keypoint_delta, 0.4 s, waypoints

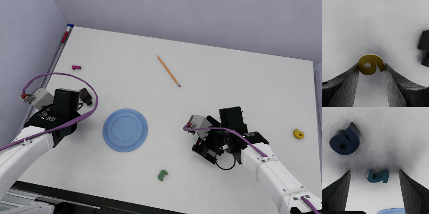R 176 761 149, -40 89 23, -47 2 -88, 83. L -346 719 233, -53 71 46, 63 -2 78, 37. Camera 779, 0 93 36, 100 0 0

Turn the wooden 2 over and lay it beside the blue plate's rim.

R498501499491498495493494504 L577510507453501445506499499
